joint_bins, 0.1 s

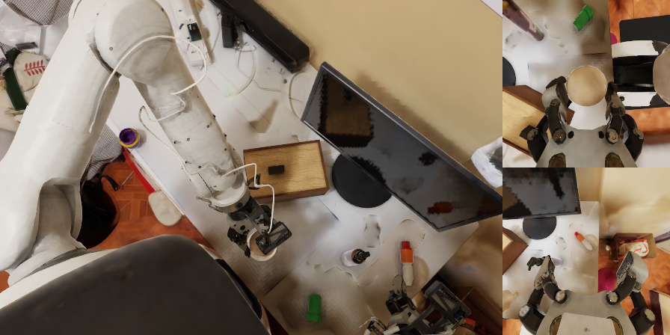R joints -89 -75 91 -126 -74 2 64, 456 -246 193, 79 12 -60, 12 -99 -3, 120. L joints 152 66 -113 -119 14 1 10, 269 50 123, 0 -64 -77, -100 0 0, 67. Camera 200 -2 1041, 17 22 -96, 79 -61 0

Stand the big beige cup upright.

128 128 128 128 128 128 128 255 125 127 128 126 127 127 127 54
